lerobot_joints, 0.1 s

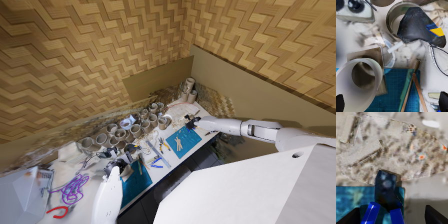R joints 0 -52 38 78 -65 -31 -13, 434 -435 16, 35 1 -94, 4 -100 0, 60. L joints -9 33 -21 -116 78 54 -59, 442 213 229, 42 0 -91, 0 -100 0, 89. Torso joints -132. Base. Head -35 56. Camera 184 14 944, 46 -33 -82, -58 -81 0
{"right_j1.pos": 0.4, "right_j2.pos": -51.7, "right_j3.pos": 38.3, "right_j4.pos": 78.3, "right_j5.pos": -65.1, "right_j6.pos": -30.5, "right_j7.pos": -12.7, "right_grip.pos": 66, "left_j1.pos": -8.8, "left_j2.pos": 32.6, "left_j3.pos": -20.9, "left_j4.pos": -115.9, "left_j5.pos": 77.6, "left_j6.pos": 54.1, "left_j7.pos": -59.3, "left_grip.pos": 99, "t1.pos": -132.3, "forward.pos": 0.0, "left.pos": 0.0, "turn_left.pos": 0.0, "pan.pos": -35.2, "tilt.pos": 55.6}

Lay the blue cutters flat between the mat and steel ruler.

{"right_j1.pos": 0.4, "right_j2.pos": -51.5, "right_j3.pos": 38.4, "right_j4.pos": 78.4, "right_j5.pos": -65.2, "right_j6.pos": -30.5, "right_j7.pos": -12.8, "right_grip.pos": 20, "left_j1.pos": -8.8, "left_j2.pos": 32.6, "left_j3.pos": -20.9, "left_j4.pos": -115.9, "left_j5.pos": 77.6, "left_j6.pos": 54.1, "left_j7.pos": -59.3, "left_grip.pos": 99, "t1.pos": -132.3, "forward.pos": 0.0, "left.pos": 0.0, "turn_left.pos": 0.0, "pan.pos": -35.2, "tilt.pos": 55.6}
